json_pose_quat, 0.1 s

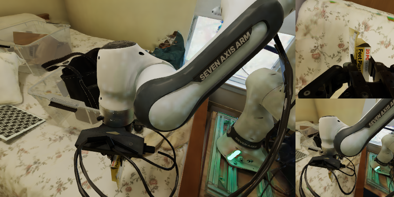R 402 366 244, -5 19 -98, 94 34 1, 22. Camera 254 536 689, 28 -71 -65, -90 -43 8
{"arm": {"position": [0.402, 0.366, 0.244], "rotation": [0.077, -0.569, -0.816, -0.062], "gripper": 0.022}}

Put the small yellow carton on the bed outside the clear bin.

{"arm": {"position": [0.400, 0.368, 0.202], "rotation": [0.077, -0.569, -0.815, -0.075]}}
